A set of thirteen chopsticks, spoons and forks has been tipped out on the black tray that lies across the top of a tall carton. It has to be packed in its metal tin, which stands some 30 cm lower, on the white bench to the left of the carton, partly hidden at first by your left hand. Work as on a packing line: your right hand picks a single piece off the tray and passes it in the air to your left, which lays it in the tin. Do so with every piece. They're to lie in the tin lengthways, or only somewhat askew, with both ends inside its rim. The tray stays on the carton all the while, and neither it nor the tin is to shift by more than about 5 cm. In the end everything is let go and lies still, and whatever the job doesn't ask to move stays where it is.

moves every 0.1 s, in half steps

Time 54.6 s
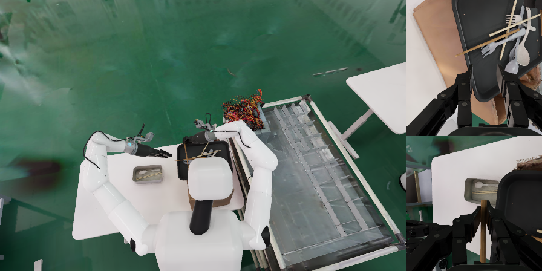C559 R465792411431570521573567514005e566726348 L448796391567572518574434489030e386718324

L540468496489490483500
L536472494489492483500
L538472496487490483500
Re500490500 L538472496489492485500
Re500488500 L530478498493496490500
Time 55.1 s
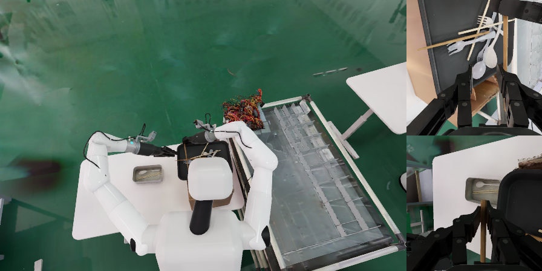C559 R465792410431569521572567514005e566726348 L457789390575564516565424502030e387719324

R502498502 L522484499494496492500
R502498502 L520486499494496494500
L514488499496496494500
L512490501498496494500
L510492501498496496500
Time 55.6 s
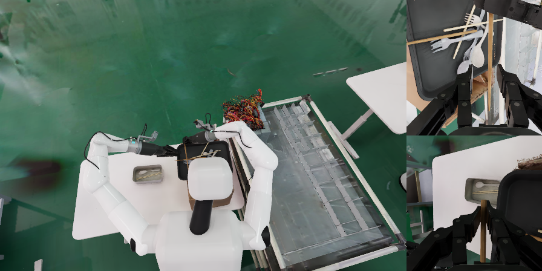C559 R465792411431570521572567514005e567725347 L462786389578560516560420507030e386719323

L510492501496496496500e498492498
L510488503496496496500
L508492502
L504496502
hold
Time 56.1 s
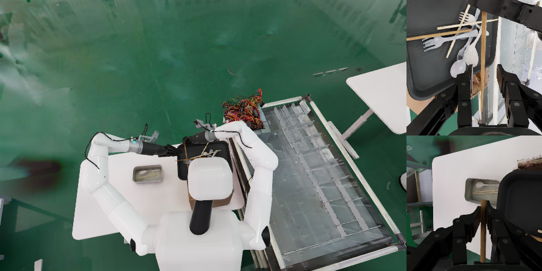C559 R465792411431570521573567515005e567725347 L464784390579559516558419509030e386718323

hold
hold
hold
L518512503
L536526506
L536530506
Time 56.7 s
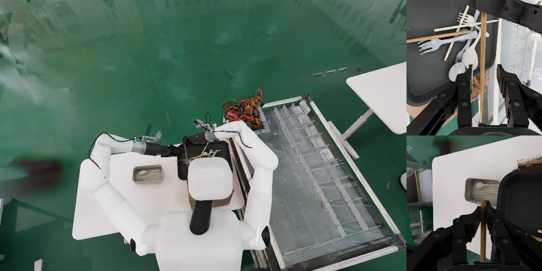C559 R465792411431570521573567515005e567725347 L468787390579559516558419509030e386719323

L530526508
L524520505
L520516503
L510508503500500500470
L504502500500500500470
